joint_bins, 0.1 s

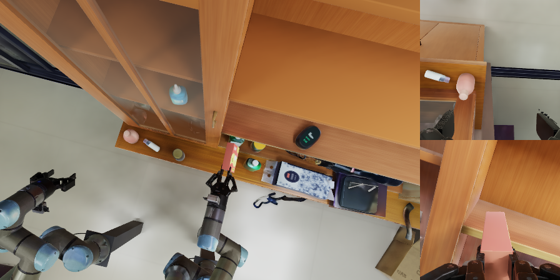R joints 71 -104 136 -200 -74 159, 542 -276 815, 98 -5 -21, 1 -95 31, 25. L joints 73 -126 111 -103 -81 -15, 376 374 830, 48 3 -88, -3 100 1, 88. Camera 444 -223 1919, 18 4 -98, 22 -98 0

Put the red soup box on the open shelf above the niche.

124 126 119 142 133 140 1 128 128 128 128 128 128 255
